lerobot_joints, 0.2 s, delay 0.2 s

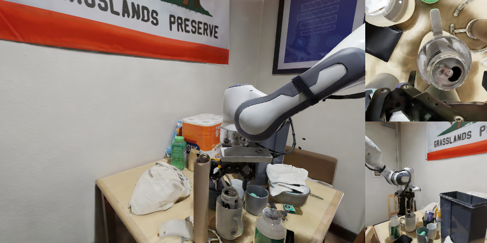R joints 30 17 -16 -113 5 130 50, 587 146 164, 0 -1 -100, 65 76 0, 88. Camera 278 613 511, 76 -62 -21, -63 -77 1
{"j1.pos": 29.6, "j2.pos": 16.8, "j3.pos": -16.3, "j4.pos": -113.3, "j5.pos": 5.1, "j6.pos": 129.7, "j7.pos": 49.6, "grip.pos": 100}

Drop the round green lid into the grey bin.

{"j1.pos": 37.5, "j2.pos": -0.9, "j3.pos": -15.8, "j4.pos": -129.2, "j5.pos": -6.3, "j6.pos": 127.9, "j7.pos": 88.3, "grip.pos": 100}
